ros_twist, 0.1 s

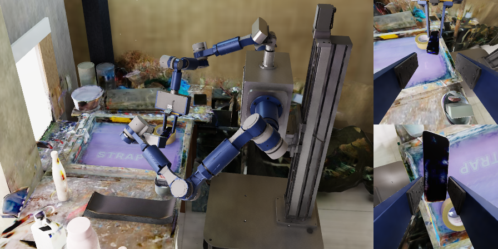R 412 -36 277, 11 34 -93, 96 -28 1, 38. L 438 120 327, -17 -79 -59, -98 20 0, 66. Camera 110 1492 1367, 12 -82 -56, -99 -14 0

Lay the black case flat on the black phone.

right_twist: {linear: {x: 0.107, y: -0.023, z: 0.058}, angular: {x: 0.17, y: -0.17, z: -0.65}}
right_gripper: {position: 0.018}
left_twist: {linear: {x: 0.000, y: 0.000, z: 0.000}, angular: {x: 0.00, y: 0.00, z: 0.00}}
left_gripper: {position: 0.066}
